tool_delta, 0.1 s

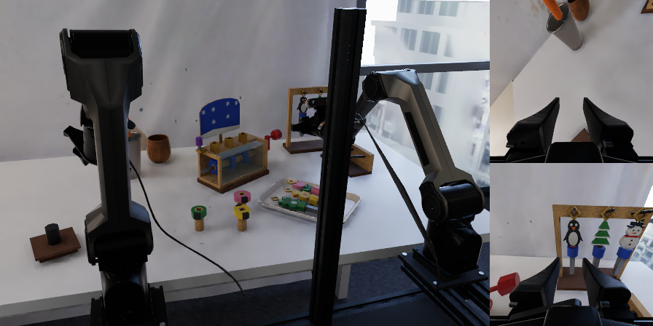R 203 401 1277, -26 10 96, 96 -1 27, 39. L -342 388 880, -33 74 59, 81 54 -22, 42. Camera 528, 0 40 92, 100 0 0

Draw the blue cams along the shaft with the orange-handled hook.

R500500500500500500501 L554486505509528467501
